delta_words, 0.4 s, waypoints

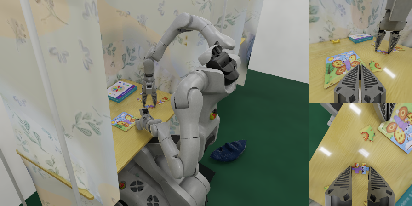R -35 1046 1502, 0 100 0, -100 0 -1, 66. L -109 1041 1322, -36 49 79, 91 0 41, 4. Camera 1061, 0 56 83, 100 0 0

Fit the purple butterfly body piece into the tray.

R left 2 up 9 near 2 tipaway 1 close 3 L right 0 tipaway 0 close 1
